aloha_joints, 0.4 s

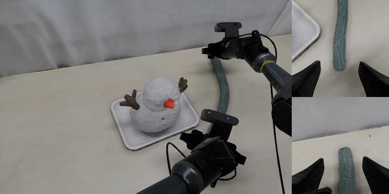R joints -3 153 -132 -4 32 6, 670 -340 66, 68 -6 -73, -11 -99 -2, 64. L joints -64 134 -104 21 37 -42, 307 -181 75, 42 -31 -85, -57 -82 2, 65. Camera 92 41 668, 56 -10 -82, -17 -99 0
[-1.124, 2.347, -1.806, 0.365, 0.650, -0.738, 0.65, -0.047, 2.662, -2.305, -0.062, 0.559, 0.109, 0.65]

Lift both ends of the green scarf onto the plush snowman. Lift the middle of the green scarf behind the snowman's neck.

[-1.127, 2.348, -1.812, 0.369, 0.658, -0.745, 0.64, -0.052, 2.663, -2.308, -0.069, 0.561, 0.107, 0.64]
